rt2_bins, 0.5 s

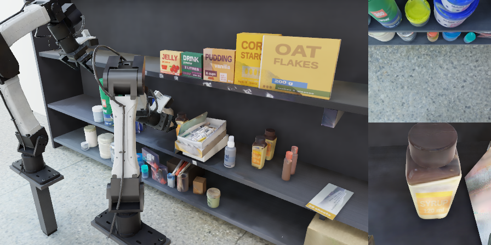R 437 -1 100, 87 -4 -49, -5 -100 0, 68. L 275 273 311, 46 -2 -89, 0 -100 2, 98. Camera -376 -685 565, 74 55 -40, 60 -80 0

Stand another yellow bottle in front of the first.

0 153 125 110 128 128 128 80 128 128 128 128 128 128 0
